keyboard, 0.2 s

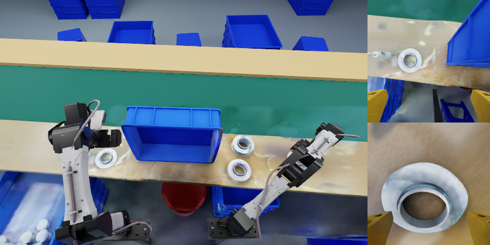R 590 941 428, 0 100 1, 62 0 -78, 82. L -312 671 388, -2 88 48, 100 0 4, 94. Camera 974, 0 82 57, 100 1 0

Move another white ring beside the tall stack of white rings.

R> a1 f5 s1 x1
